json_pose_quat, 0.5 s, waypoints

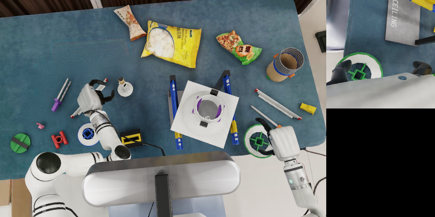R 288 -358 139, 35 44 -83, 91 7 42, 105, tips -2 71 141, -9 166 143, -18 69 92, -34 75 80, -50 77 69. L 525 160 138, 56 -60 -57, 75 66 4, 37, tips -1 95 122, 17 128 147, 20 69 88, 37 74 78, 53 78 69. Camera 199 -6 1119, 22 -3 -97, -11 -99 0
{"right": {"position": [0.288, -0.358, 0.139], "rotation": [0.009, -0.617, -0.730, -0.293], "gripper": 0.105, "thumb": [-0.002, 0.071, 0.141], "index": [-0.009, 0.166, 0.143], "middle": [-0.018, 0.069, 0.092], "ring": [-0.034, 0.075, 0.080], "little": [-0.050, 0.077, 0.069]}, "left": {"position": [0.525, 0.160, 0.138], "rotation": [0.430, 0.372, 0.804, -0.175], "gripper": 0.037, "thumb": [-0.001, 0.095, 0.122], "index": [0.017, 0.128, 0.147], "middle": [0.020, 0.069, 0.088], "ring": [0.037, 0.074, 0.078], "little": [0.053, 0.078, 0.069]}}

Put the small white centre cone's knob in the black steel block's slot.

{"right": {"gripper": 0.104}, "left": {"position": [0.525, 0.129, 0.107], "rotation": [0.461, 0.330, 0.801, -0.193], "gripper": 0.036}}
